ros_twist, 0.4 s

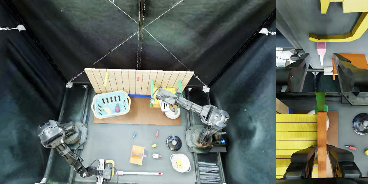R 189 -196 197, 0 -33 -94, -100 0 0, 20. L -238 153 51, 0 -67 -74, 100 0 0, 44. Camera -216 12 1228, 44 -1 -90, 2 -100 2

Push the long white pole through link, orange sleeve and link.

right_twist: {linear: {x: 0.000, y: 0.000, z: 0.000}, angular: {x: 0.00, y: 0.00, z: 0.00}}
right_gripper: {position: 0.000}
left_twist: {linear: {x: 0.000, y: -0.015, z: -0.010}, angular: {x: 0.01, y: 0.00, z: 0.00}}
left_gripper: {position: 0.044}
